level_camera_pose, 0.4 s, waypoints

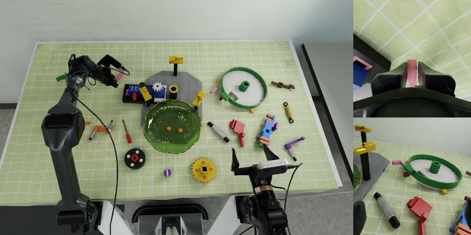R 276 706 195, -8 24 97, 98 -14 12, 102. L -268 821 548, 24 92 31, -78 -1 62, 15. Camera 868, 3 91 41, 100 -3 0
R569677299492524597598486512102 L433705387524592531422499562015

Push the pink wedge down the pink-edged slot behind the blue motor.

L415700363530592526432502574000
